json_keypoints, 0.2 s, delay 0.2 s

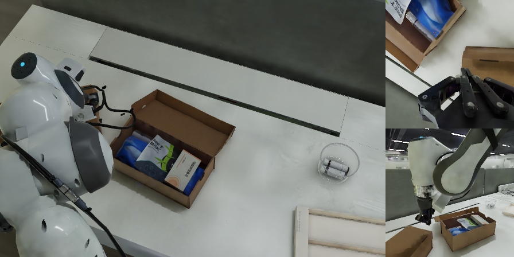R 541 371 152, 29 -12 -95, -49 83 -26, 0. Camera -11 -160 1253, 47 17 -86, 34 -94 0
{"arm": {"points": [505.7, 385.4, 265.3, 545.9, 362.4, 154.2, 536.1, 379.0, 149.0]}}

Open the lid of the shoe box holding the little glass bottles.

{"arm": {"points": [437.5, 376.5, 212.7, 505.4, 347.3, 117.6, 498.1, 364.4, 109.3]}}
